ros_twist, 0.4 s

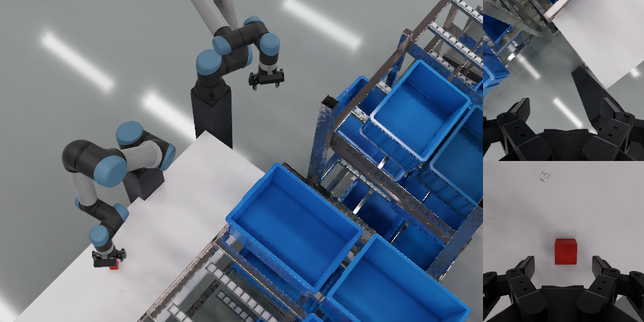R 200 -637 80, -1 1 -100, -71 -71 0, 72. L 324 254 529, -4 0 -100, -65 -76 2, 85. Camera 1235 -990 2572, -32 38 -87, 77 64 0

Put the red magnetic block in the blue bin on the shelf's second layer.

right_twist: {linear: {x: -0.005, y: -0.002, z: -0.049}, angular: {x: 0.00, y: 0.00, z: 0.01}}
right_gripper: {position: 0.073}
left_twist: {linear: {x: 0.000, y: 0.000, z: 0.000}, angular: {x: 0.00, y: 0.00, z: 0.00}}
left_gripper: {position: 0.085}
